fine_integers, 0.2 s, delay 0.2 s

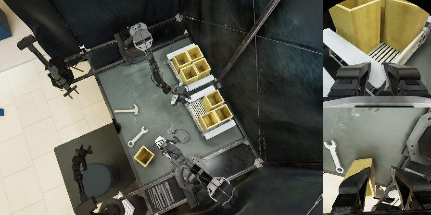R -96 -278 180, 0 1 -100, 37 -93 -1, 39. L 176 -49 98, 62 -66 -44, -73 -68 0, 20. Camera -143 -323 1426, 10 22 -97, 91 -41 0
-9561,-27784,18047,-30801,-5889,-25,3905,17608,-4871,9776,21608,-9316,13522,1969

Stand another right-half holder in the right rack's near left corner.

-16007,-28791,17055,-30620,-7029,-130,3965,17440,-4499,8409,21886,-9492,13276,1962
